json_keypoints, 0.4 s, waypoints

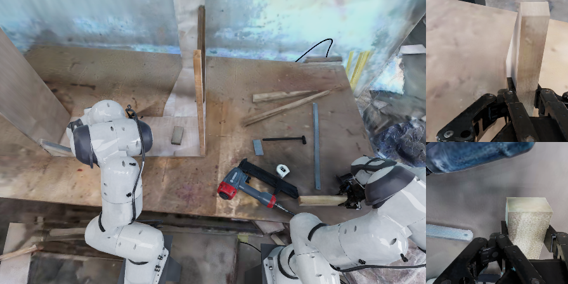R 295 -587 56, -4 30 -95, -99 -10 1, 44. L 340 556 67, -56 -14 -82, -26 97 1, 23. Camera -116 17 1141, 54 3 -84, 8 -100 1
{"right": {"points": [299.8, -622.7, 170.3, 326.8, -583.5, 55.6, 263.1, -590.0, 56.3]}, "left": {"points": [406.9, 573.4, 165.3, 334.7, 577.0, 67.1, 345.7, 535.6, 66.8]}}

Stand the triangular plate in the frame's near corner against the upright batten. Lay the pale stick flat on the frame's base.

{"right": {"points": [337.8, -599.6, 213.2, 344.8, -561.5, 99.0, 321.2, -563.9, 99.2]}, "left": {"points": [406.7, 573.5, 165.3, 337.4, 566.2, 67.0, 342.6, 546.5, 66.9]}}
